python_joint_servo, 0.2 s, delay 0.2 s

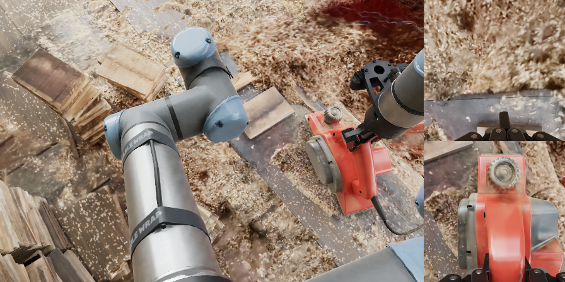R joints -46 -89 -114 -68 90 33, 418 -56 152, -1 0 -100, 18 -98 0, 33. L joints -74 -104 -111 -62 79 -101, 523 219 63, -6 -22 -97, 89 42 -15, 0. Camera 194 281 811, 37 -3 -93, -9 -100 0
right.servo_j([-0.807, -1.550, -1.986, -1.187, 1.574, 0.575])
right.gripper.move(0.033)
left.servo_j([-1.300, -1.815, -1.936, -1.081, 1.373, -1.758])
left.gripper.move(0.000)

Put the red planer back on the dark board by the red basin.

right.servo_j([-0.810, -1.555, -2.021, -1.140, 1.578, 0.581])
right.gripper.move(0.000)
left.servo_j([-1.372, -1.817, -1.941, -1.055, 1.448, -1.849])
